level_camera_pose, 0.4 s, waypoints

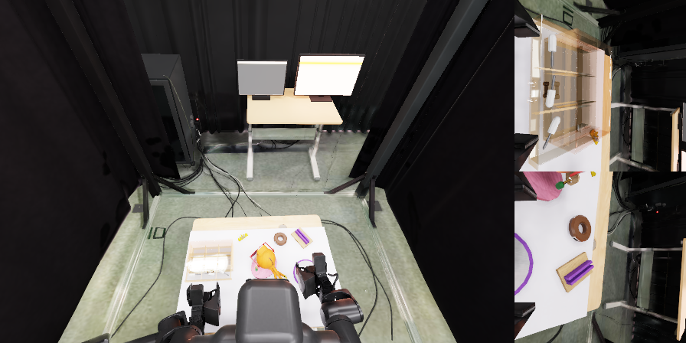R 262 1059 414, -11 57 82, 99 -3 15, 105. L -217 1092 323, -8 47 88, 100 2 8, 105. Camera 1211, 2 73 68, 100 -2 0
R566765354489557582599497515105 L446773331492547588600502508105

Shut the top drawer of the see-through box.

L447773328495546588600500506105
